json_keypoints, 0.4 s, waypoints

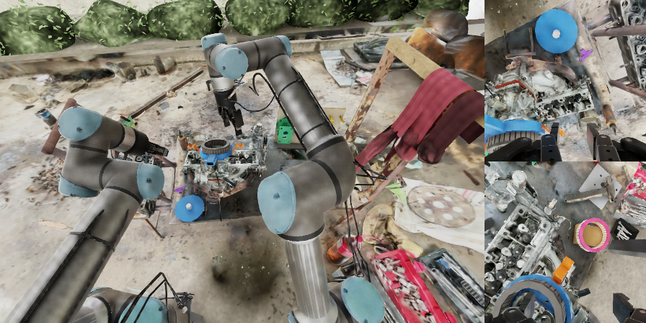R 563 21 376, -21 -12 -97, -86 -45 24, 88. L 479 285 377, 48 -23 -85, 42 91 0, 35. Camera -43 26 924, 63 -4 -77, -8 -100 -2
{"right": {"points": [588.4, 36.1, 492.7, 609.5, 45.5, 363.2, 517.0, -2.9, 389.3]}, "left": {"points": [421.7, 312.0, 478.4, 491.1, 309.4, 376.7, 467.8, 259.9, 376.9]}}

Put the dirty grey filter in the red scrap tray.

{"right": {"points": [577.5, 103.1, 462.5, 589.8, 110.9, 331.8, 510.3, 46.3, 364.7]}, "left": {"points": [421.4, 312.0, 479.1, 490.8, 309.7, 377.5, 467.8, 260.4, 377.5]}}
